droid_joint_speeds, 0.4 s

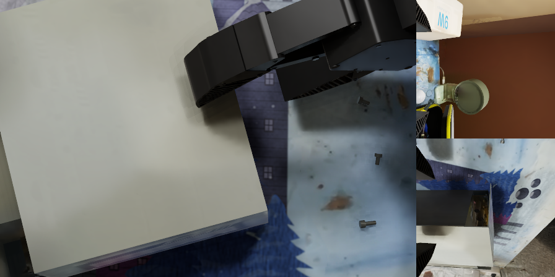R joints -88 -34 132 -91 40 -25 -11, 325 -16 65, -15 74 -66, -13 65 75, 81. L joints 21 10 4 -137 9 38 -5, 471 223 213, 95 -16 -28, -17 -99 0, 94. Camera 152 -18 854, 18 3 -98, -8 -100 -4

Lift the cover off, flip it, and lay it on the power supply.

[0.30, 0.00, -0.03, 0.43, 0.29, -0.08, -1.00, 0.48, 0.00, 0.00, 0.00, 0.00, 0.00, 0.00, 0.00, 0.00]
